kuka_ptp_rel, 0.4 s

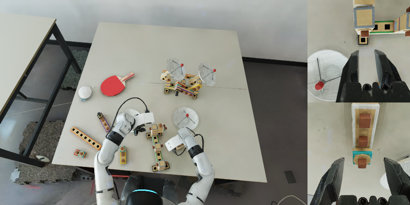R joints -77 -44 76 33 -15 -2 78, 358 -186 69, 11 -20 -97, 86 51 -1, 56. L joints -101 34 -88 49 -51 35 -68, 382 48 163, 12 -47 -88, -96 -27 1, 23. Camera 65 -12 1050, 47 2 -88, 6 -100 1

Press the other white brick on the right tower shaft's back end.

R: PTP_REL {A1 0.20, A2 0.15, A3 0.18, A4 0.12, A5 -0.22, A6 0.02, A7 -0.27}
R: GRIP(57.2)
L: GRIP(23.7)
